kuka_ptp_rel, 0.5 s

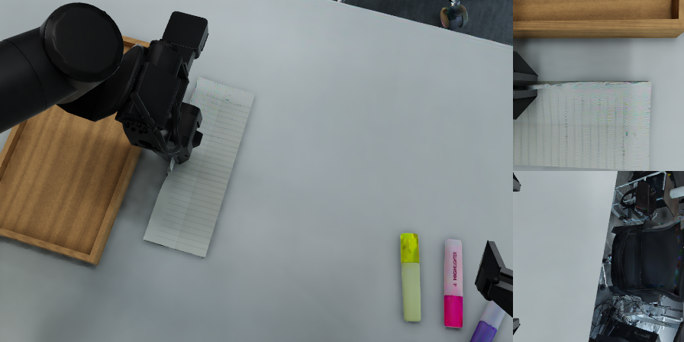R joints 22 -10 -9 -161 -20 80 0, 353 -213 212, 79 16 -59, 19 -98 -2, 107. L joints -63 42 -84 -75 131 53 56, 430 218 24, 0 1 -100, -6 -100 -1, 9. Camera 171 44 834, 30 7 -95, 21 -98 0

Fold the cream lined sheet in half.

L: PTP_REL {A1 0.20, A2 -0.66, A3 0.01, A4 -0.37, A5 0.64, A6 -0.81, A7 1.04}
L: GRIP(0.0)
